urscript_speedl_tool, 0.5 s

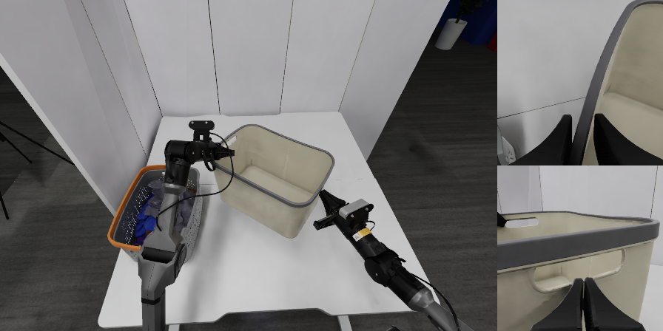R 221 579 422, -44 -1 90, 90 2 44, 0. L -102 572 601, 30 65 70, 95 -16 -26, 16. Camera 968, 0 73 68, 100 0 0

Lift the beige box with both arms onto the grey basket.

speedl(in_tool([0.013, -0.068, 0.094, 0.18, -0.04, 0.01]), a=5) # right
rq_move(255) # right
speedl(in_tool([0.003, -0.104, -0.078, 0.13, 0.05, -0.15]), a=5) # left
rq_move(255) # left
